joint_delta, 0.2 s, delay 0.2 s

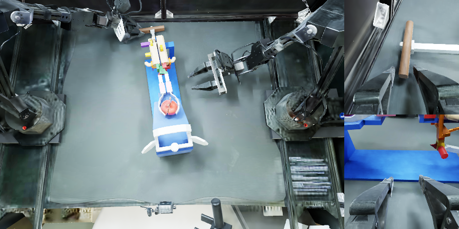R joints -46 22 56 119 70 -169, 118 -102 60, -20 95 -25, 98 21 1, 38. L joints 59 30 21 -97 35 118, 367 98 17, 17 -80 -57, -93 -32 16, 27. Camera -198 -18 812, 25 -1 -97, -2 -100 1

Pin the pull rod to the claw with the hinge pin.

R444382495400464628503 L524405546575515431501
